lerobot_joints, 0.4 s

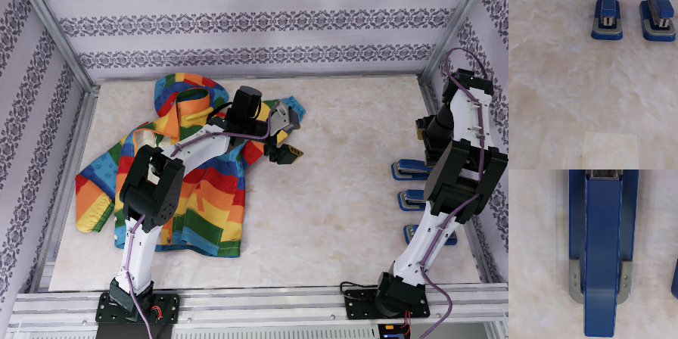R joints -23 119 108 -78 -1 68, 377 -453 116, 1 0 -100, -100 0 -2, 73. L joints -31 124 94 -7 51 29, 394 -105 148, 0 -92 -39, -100 -1 2, 84. Camera -150 8 953, 49 1 -87, -2 -100 -1
{"right_j1.pos": -22.6, "right_j2.pos": 118.8, "right_j3.pos": 108.3, "right_j4.pos": -78.1, "right_j5.pos": -0.8, "right_j6.pos": 68.3, "right_grip.pos": 77, "left_j1.pos": -31.2, "left_j2.pos": 124.0, "left_j3.pos": 93.9, "left_j4.pos": -6.6, "left_j5.pos": 50.7, "left_j6.pos": 29.4, "left_grip.pos": 88}

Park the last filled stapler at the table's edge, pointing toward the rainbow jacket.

{"right_j1.pos": -21.7, "right_j2.pos": 119.3, "right_j3.pos": 108.9, "right_j4.pos": -79.7, "right_j5.pos": -0.7, "right_j6.pos": 69.1, "right_grip.pos": 77, "left_j1.pos": -31.2, "left_j2.pos": 124.3, "left_j3.pos": 93.7, "left_j4.pos": -6.4, "left_j5.pos": 50.6, "left_j6.pos": 29.5, "left_grip.pos": 88}
